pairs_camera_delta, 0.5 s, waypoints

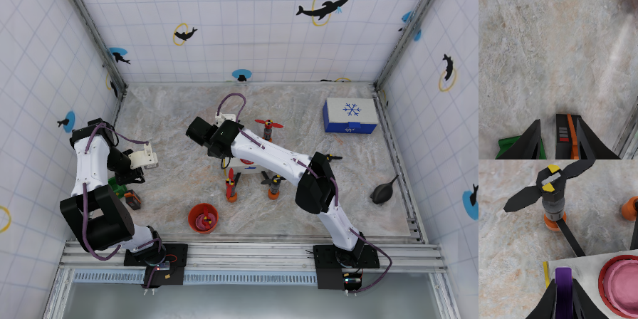R -40 -48 930, 6 -9 99, 100 4 -5, 10. L -319 58 905, 26 44 86, 34 80 -50, 26. Camera 950, -2 -49 -87

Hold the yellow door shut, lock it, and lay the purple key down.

R: position x=+0 y=-1 z=+2 rotation rx=+0.5 ry=+0.2 rz=+0.6 grip=-10 | L: position x=-36 y=+24 z=-18 rotation rx=-2.5 ry=-5.7 rz=+7.9 grip=+1
